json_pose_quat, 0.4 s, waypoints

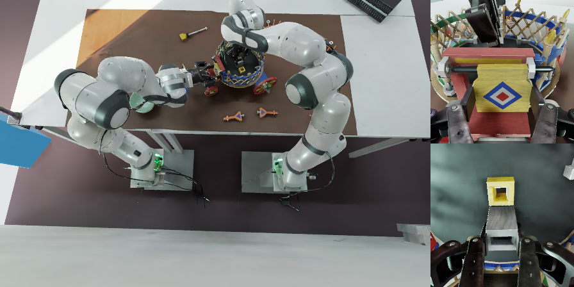R 498 -96 119, -24 -9 -97, 40 -92 -1, 33. L 429 24 133, 42 -86 -29, -90 -44 1, 66. Camera -219 11 1142, 25 1 -97, 3 -100 0
{"right": {"position": [0.498, -0.096, 0.119], "rotation": [0.021, 0.970, 0.204, -0.129], "gripper": 0.033}, "left": {"position": [0.429, 0.024, 0.133], "rotation": [0.319, 0.682, -0.424, 0.504], "gripper": 0.066}}

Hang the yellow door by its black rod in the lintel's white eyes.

{"right": {"position": [0.498, -0.094, 0.119], "rotation": [0.021, 0.970, 0.208, -0.127], "gripper": 0.000}, "left": {"position": [0.431, 0.023, 0.131], "rotation": [0.323, 0.667, -0.423, 0.521], "gripper": 0.026}}
